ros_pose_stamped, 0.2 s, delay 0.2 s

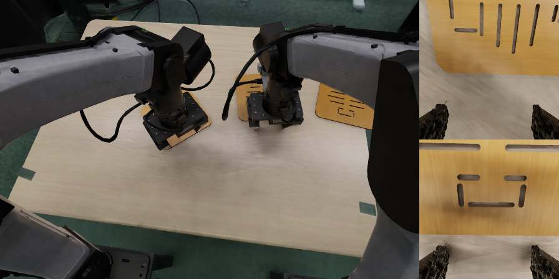R 350 -87 13, 1 0 -100, 17 -99 0, 65. L 280 107 55, 1 0 -100, 65 -76 1, 67. Camera 55 -12 547, 41 10 -91, 13 -99 -5
right_pose: {position: {x: 0.3504, y: -0.0874, z: 0.0132}, orientation: {x: -0.996, y: -0.084, z: -0.006, w: 0.002}}
right_gripper: {position: 0.0654}
left_pose: {position: {x: 0.2802, y: 0.1073, z: 0.0551}, orientation: {x: 0.938, y: 0.346, z: 0.006, w: 0.005}}
left_gripper: {position: 0.0666}

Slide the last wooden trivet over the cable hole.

right_pose: {position: {x: 0.3668, y: -0.0841, z: 0.0089}, orientation: {x: -0.997, y: -0.083, z: -0.002, w: 0.002}}
right_gripper: {position: 0.0650}
left_pose: {position: {x: 0.2803, y: 0.1072, z: 0.0556}, orientation: {x: 0.938, y: 0.346, z: 0.006, w: 0.004}}
left_gripper: {position: 0.0654}
